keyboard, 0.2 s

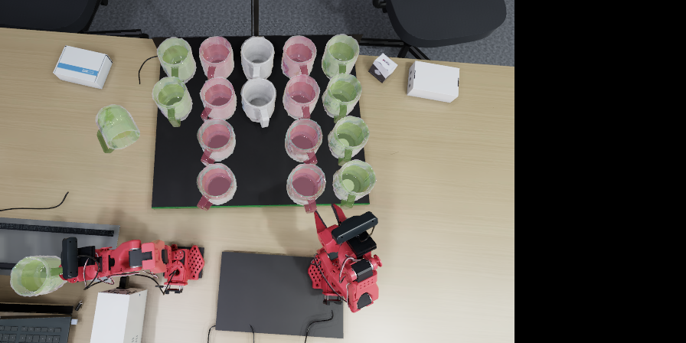R 148 730 98, -32 60 73, -92 -1 -40, 36. L -468 844 -35, -87 47 -13, -15 0 99, 11. Camera 919, 0 97 25, 100 0 0

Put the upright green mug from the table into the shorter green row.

L> d3 r20 l3 x11
